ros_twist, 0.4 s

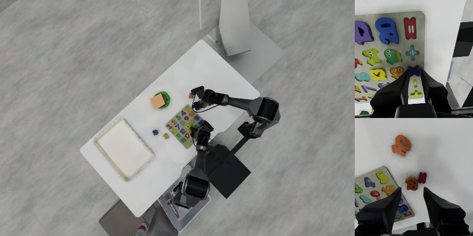R 326 -168 52, -1 0 -100, -38 -93 1, 49. L 196 -11 19, 0 3 -100, -100 -2 0, 24. Camera 290 79 943, 9 -8 -99, -66 -75 0

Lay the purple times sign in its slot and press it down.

right_twist: {linear: {x: -0.005, y: -0.001, z: -0.023}, angular: {x: -0.02, y: 0.00, z: -0.06}}
right_gripper: {position: 0.049}
left_twist: {linear: {x: 0.000, y: -0.001, z: -0.001}, angular: {x: 0.00, y: 0.00, z: -0.02}}
left_gripper: {position: 0.036}
